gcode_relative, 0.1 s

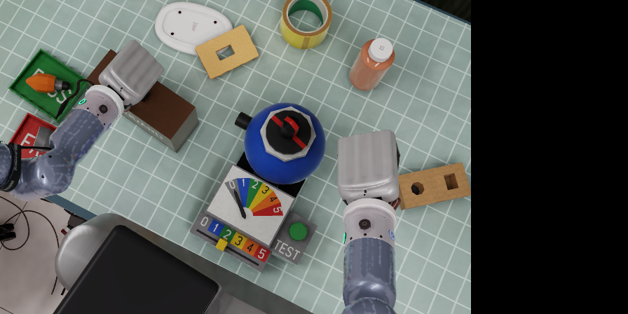R 450 -117 280, 0 2 -100, 87 48 1, 72, tips -14 49 150, -28 133 148, -27 76 81, -46 83 80, -63 89 75. L 452 284 122, -2 1 -100, 99 -13 -3, 44, tips 14 61 145, 28 121 142, 26 80 79, 43 81 74, 61 89 69. Camera 230 -36 1109, 19 10 -98, 47 -88 0

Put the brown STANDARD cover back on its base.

T1 G91 G1 X0.0 Y0.0 Z0.0 A0.0 B0.0 C0.0 S77.5
T2 G91 G1 X-0.5 Y3.9 Z23.2 A0.1 B-0.2 C0.1 S54.2
T2 M100 (index) 0.0 1.3 0.3
